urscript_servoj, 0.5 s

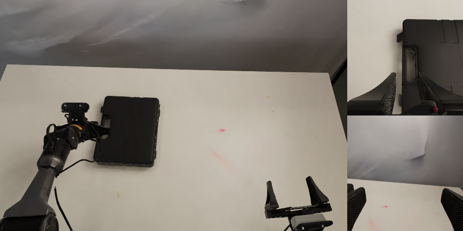R joints 6 2 -1 1 5 -2, 183 -274 251, 99 13 1, 13 -99 1, 100. L joints 6 89 -54 -14 26 16, 390 313 161, 59 -3 -81, -3 -100 1, 27. Camera -15 25 1008, 47 2 -88, 2 -100 -1
servoj([0.1063, 0.0366, -0.0255, 0.0253, 0.0867, -0.0371]) # right
rq_move(0) # right
servoj([0.0983, 1.5577, -0.9473, -0.2394, 0.4514, 0.2796]) # left
rq_move(186) # left

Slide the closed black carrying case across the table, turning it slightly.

servoj([0.1021, 1.5568, -0.9421, -0.2408, 0.4446, 0.2892]) # left
rq_move(182) # left
